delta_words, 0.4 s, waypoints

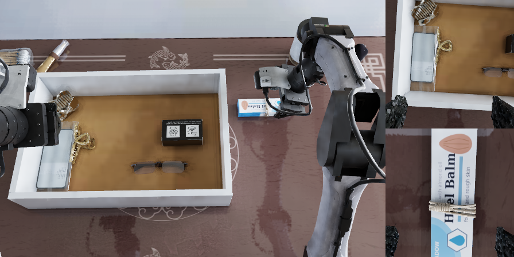R 200 807 451, -34 94 -3, -2 2 100, 83. L -286 551 264, -2 90 43, 100 -1 6, 74. Camera 860, -2 91 42, 100 2 0

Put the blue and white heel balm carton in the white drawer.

R left 6 down 31 away 4 tipaway 1 cw 1 close 1 L right 0 tipaway 0 open 1
